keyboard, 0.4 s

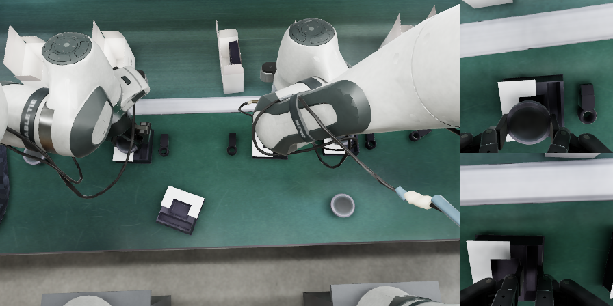R 124 829 292, 0 99 -14, 100 0 -2, 19. L -237 809 275, -1 100 -7, 100 0 -10, 53. Camera 852, 0 96 29, 100 0 0

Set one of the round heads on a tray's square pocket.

R> x19 L> f1 x18
